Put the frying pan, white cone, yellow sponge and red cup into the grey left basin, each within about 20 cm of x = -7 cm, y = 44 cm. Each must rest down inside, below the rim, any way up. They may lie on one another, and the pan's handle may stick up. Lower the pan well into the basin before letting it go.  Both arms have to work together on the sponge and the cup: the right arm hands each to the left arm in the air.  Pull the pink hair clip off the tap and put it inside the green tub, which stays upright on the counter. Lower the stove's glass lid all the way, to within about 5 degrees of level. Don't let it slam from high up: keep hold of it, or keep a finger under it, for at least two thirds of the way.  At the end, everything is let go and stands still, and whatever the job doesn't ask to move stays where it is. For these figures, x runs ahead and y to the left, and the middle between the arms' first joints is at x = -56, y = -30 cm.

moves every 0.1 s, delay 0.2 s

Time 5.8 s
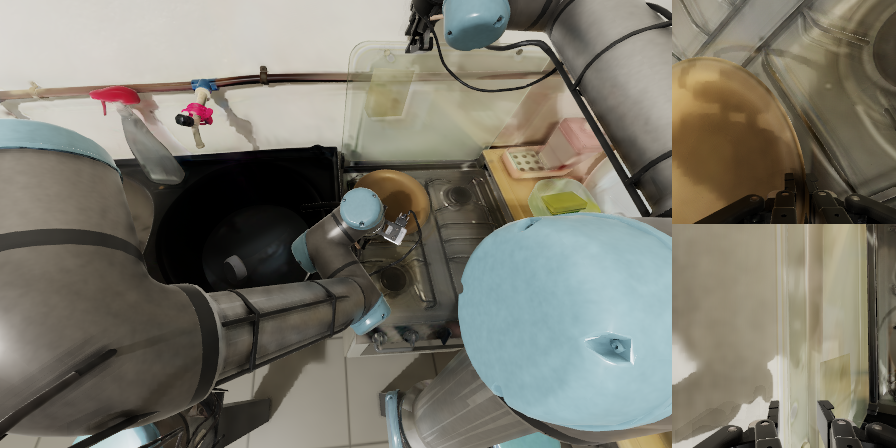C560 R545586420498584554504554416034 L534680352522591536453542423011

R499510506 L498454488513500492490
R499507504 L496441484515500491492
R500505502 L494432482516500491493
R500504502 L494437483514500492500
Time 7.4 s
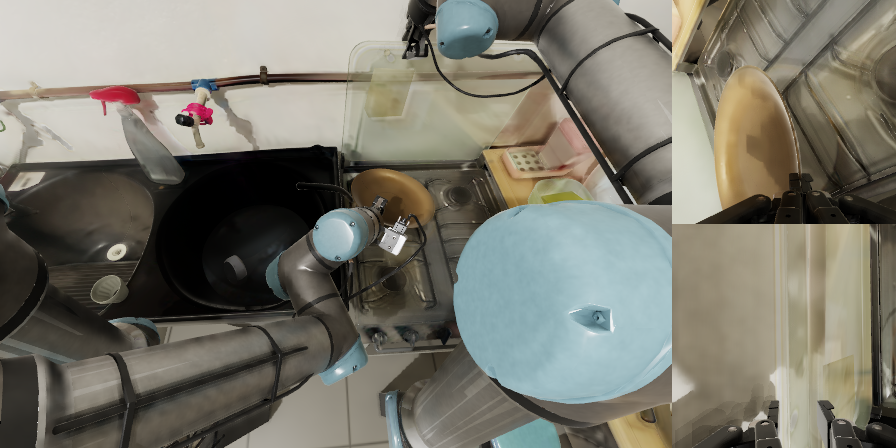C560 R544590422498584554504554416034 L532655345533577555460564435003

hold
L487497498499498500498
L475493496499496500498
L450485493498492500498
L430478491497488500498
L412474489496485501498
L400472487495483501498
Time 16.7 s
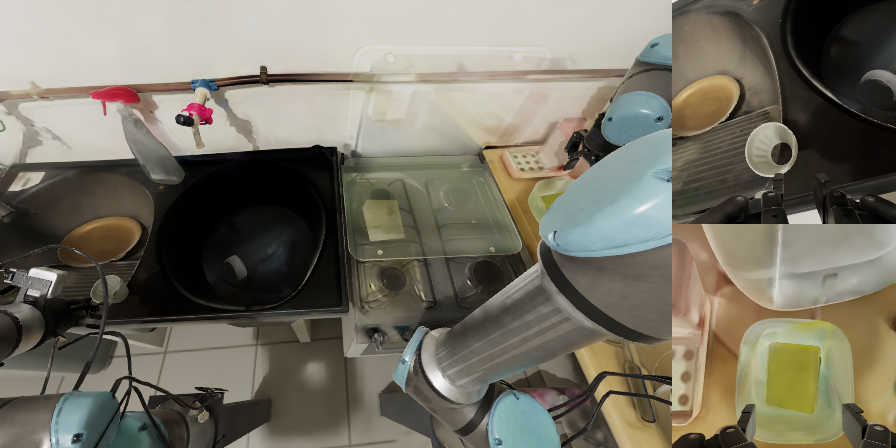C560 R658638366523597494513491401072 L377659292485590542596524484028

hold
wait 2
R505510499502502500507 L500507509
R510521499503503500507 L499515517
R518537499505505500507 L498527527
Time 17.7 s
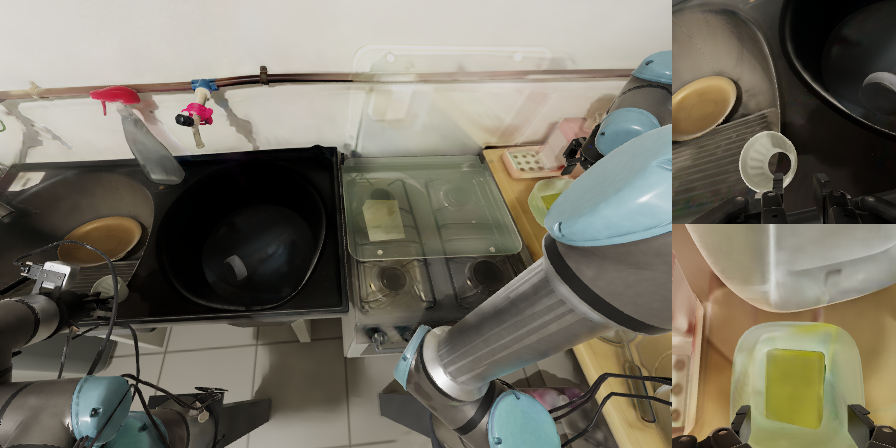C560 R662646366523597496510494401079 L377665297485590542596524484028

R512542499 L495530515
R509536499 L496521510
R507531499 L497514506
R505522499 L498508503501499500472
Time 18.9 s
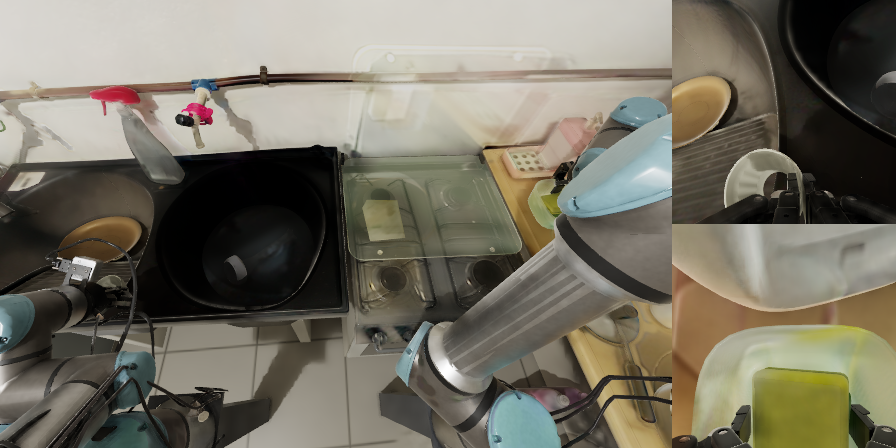C560 R668664365523597498508496400075 L375677304485589542596524484006

R498491500500500500460 L497482501
R498480501500500500460 L494467502
R497471501500500500460 L492455504
R496455501 L493455504
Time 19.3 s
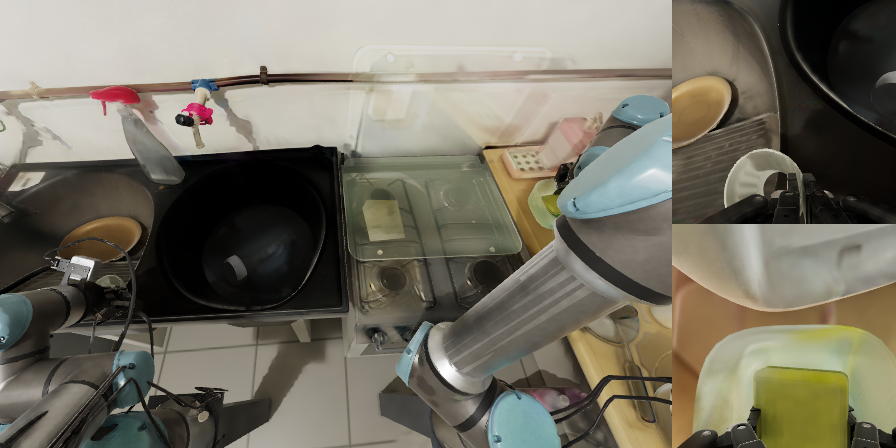C560 R667663365523597498508496400060 L375675304485590542596524484006

R495443500 L493458503
R496444500 L496470502
R496449500 L497481501
R497463500 L499489501
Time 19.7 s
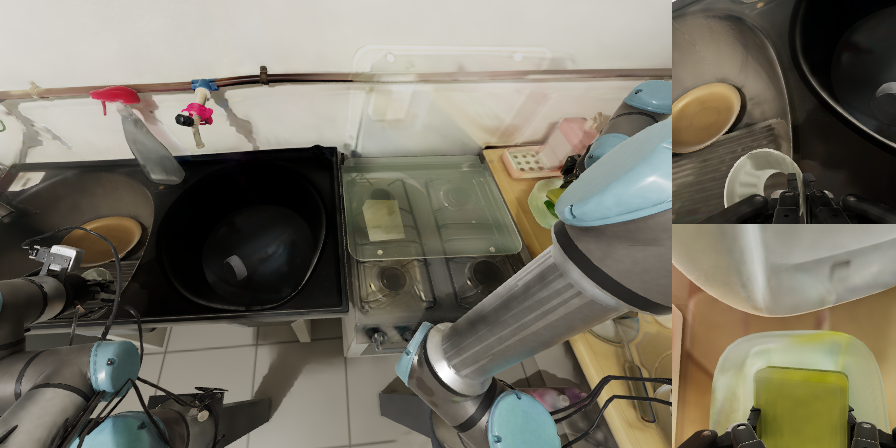C560 R667654365522597497508496400060 L373665305485590542596524484006

R498476500 L499494500
R499485500 L500496500
R499491500 L500498500
R499495500
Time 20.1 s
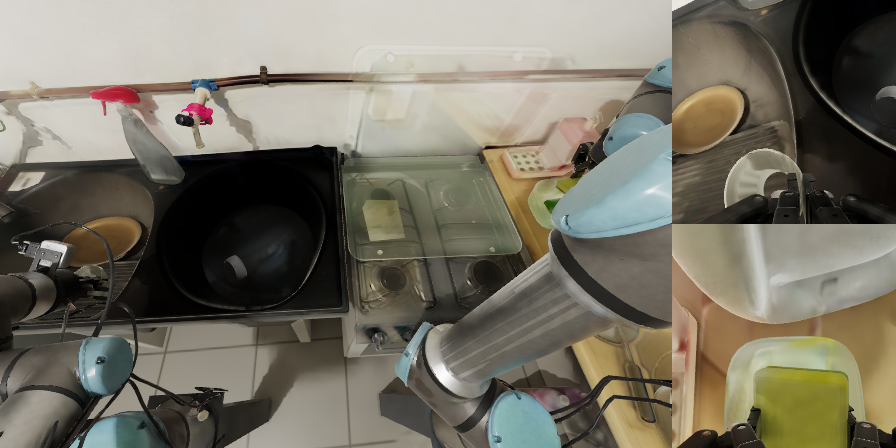C560 R666645365522597497508496400060 L373662305485590542596524484006

hold
hold
R500502501
R500502500
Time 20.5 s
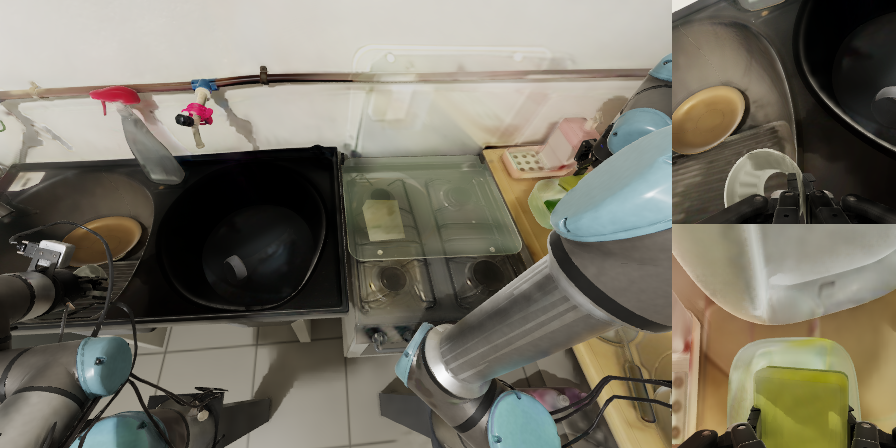C560 R666643365523597498508496400060 L373661305485589542596524484006

R501503500
R501502500
R500503500
R500503500
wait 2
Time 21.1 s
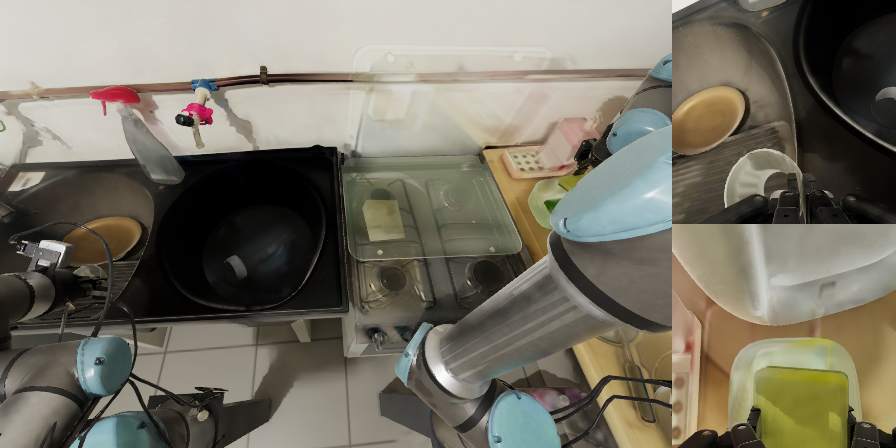C560 R666643365523597498508496400060 L373661305485589542596524484006

hold
hold
hold
hold
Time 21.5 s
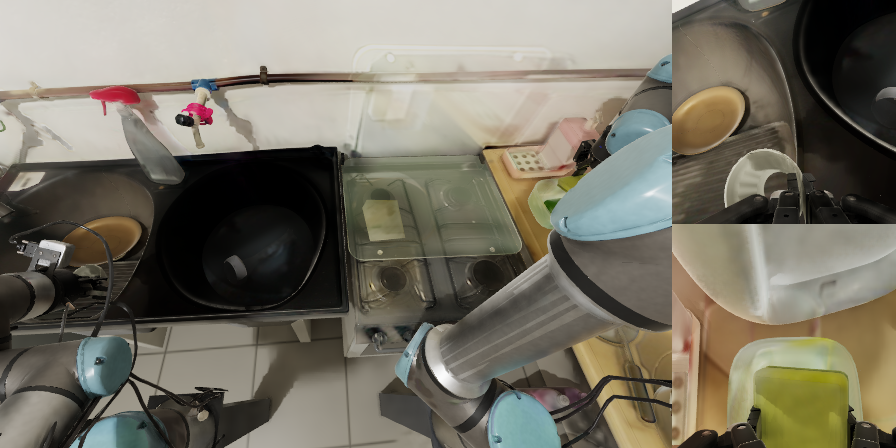C560 R666643365523597498508496400060 L373661305485589542596524484006

R488493499 L489500508499500501495
R475487497 L478500517497500501495
R451477495 L456500533495500501495
R431468493 L439500546493500501495
R413465490500500502490 L424502556492500501495
R401465488500501504490 L415505563491500501495
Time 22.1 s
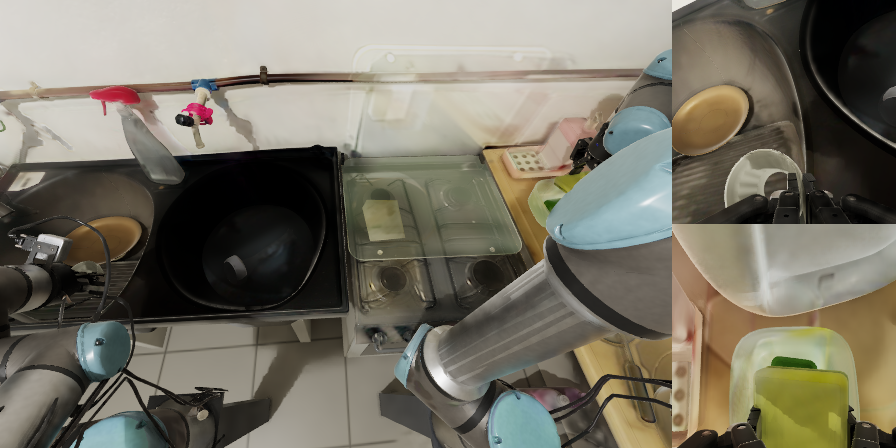C560 R660641365522597498508496400060 L368662309484590540596524483006

R393472484500501508490 L414512566491500502495
R388479482500501511490 L416519567491499502495
R385487480500501514490 L425531566492499501495
R383492479500501516490 L433542564493499501495
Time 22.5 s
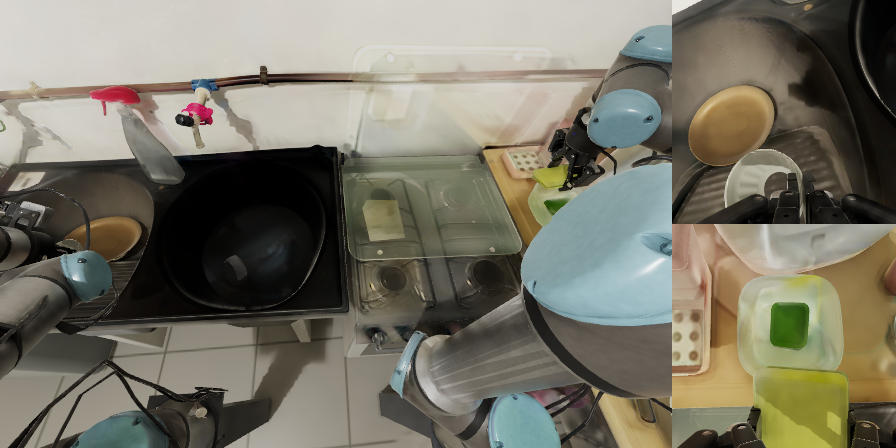C560 R638633362519598498507496400060 L350663323483593533595524481006

R382495479500501518490 L445556562495500501495
R381496478500501519490 L454567561496500501495
R381497478499501519490 L465580560
R381497478499501519490 L473589558
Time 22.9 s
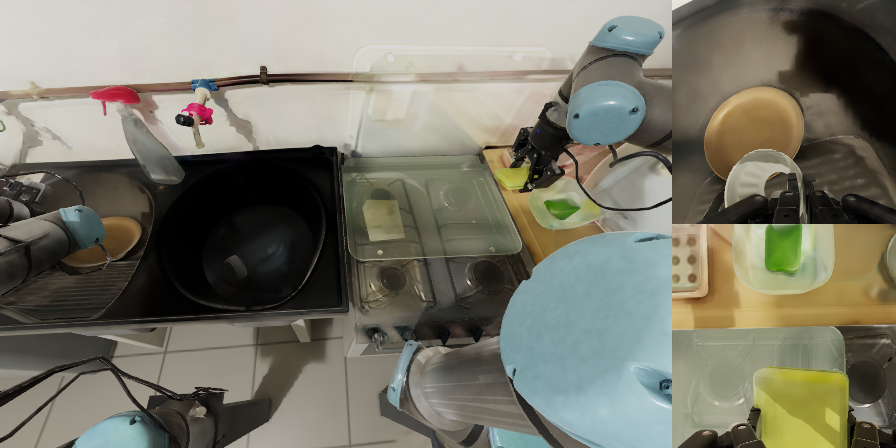C560 R610631358507600498507497400060 L334672339482595527595523480006

R381498478499501519490 L479596557
R381498478499501519490 L483600557
R381497477499501519490 L486594552
R381497477499501519490 L488587547
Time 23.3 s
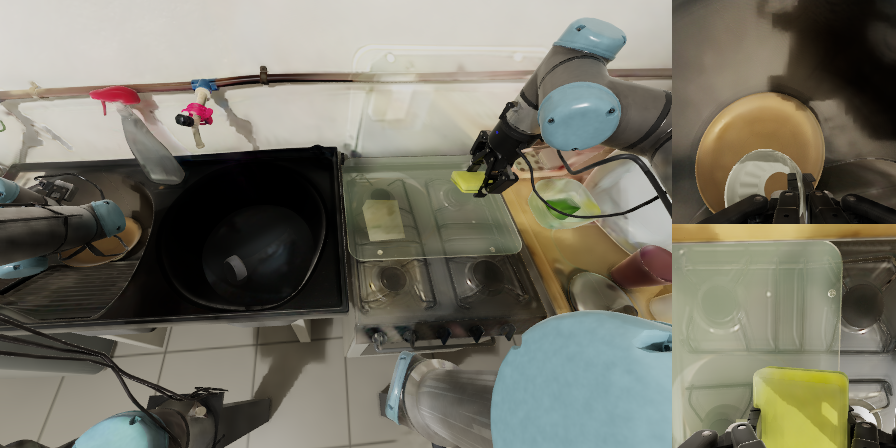C560 R581630354490600497507498400060 L327692353482595526595523480006

R381497477499501519490 L490571536
R381497477499501520490 L491558527
R381497477499501520490 L492545520
R381497478500501520490 L493537515
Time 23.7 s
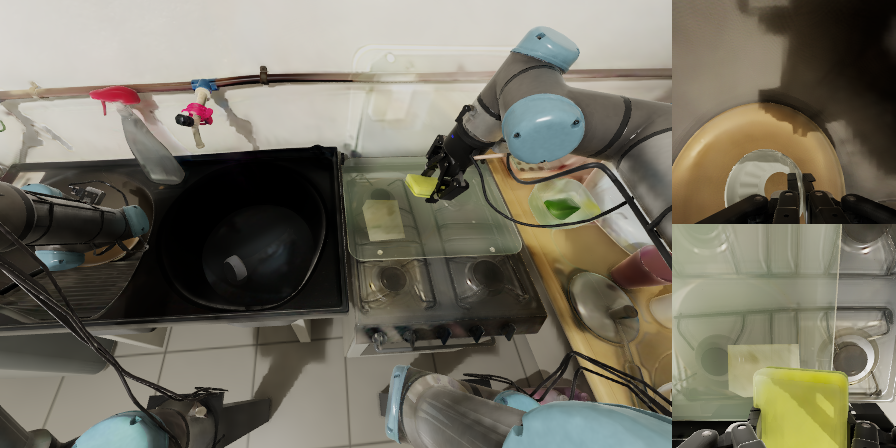C560 R552630349475597497506498400060 L324713365482595525595523480006

R381497478500501519490 L495526510
R381497478500501519490 L496517506
R385497478499501519490 L497509504
R389497479499501518490 L498504502
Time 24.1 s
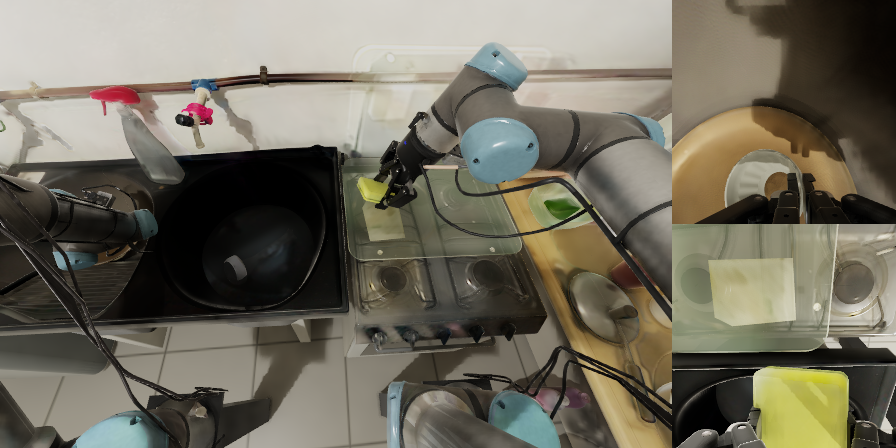C560 R524630344459591497505499400060 L322723368482595525595523480006

R408498482499501515490 L498501502
R425498485499501512490 L499500501
R450499489500500508490
R469499493500500505490
